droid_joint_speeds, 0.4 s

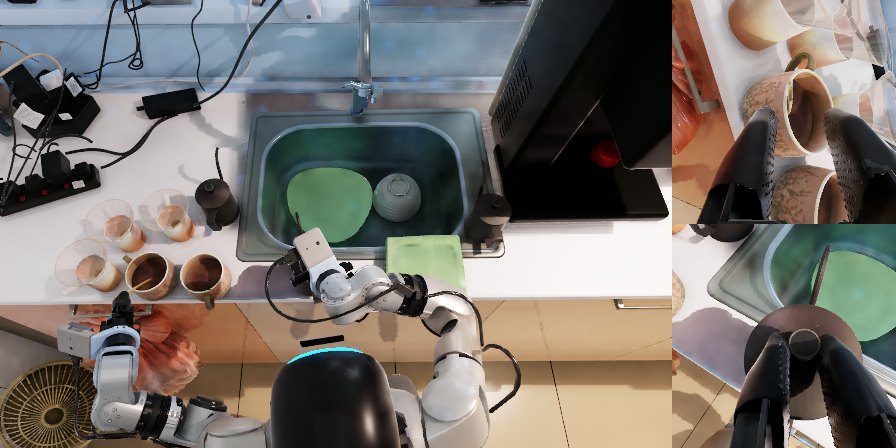R joints -57 -25 44 -22 108 40 -81, 308 25 128, 72 30 -62, 39 -92 0, 16. L joints -19 27 70 -6 -106 70 68, 275 378 103, 82 26 -52, 58 -34 74, 27. Camera 11 -5 862, 44 -4 -90, -14 -99 -3

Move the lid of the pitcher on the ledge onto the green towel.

[0.01, 0.00, 0.00, -0.01, 0.00, 0.00, -0.01, 1.00, 0.00, 0.00, 0.00, 0.00, 0.00, 0.00, 0.00, 0.64]
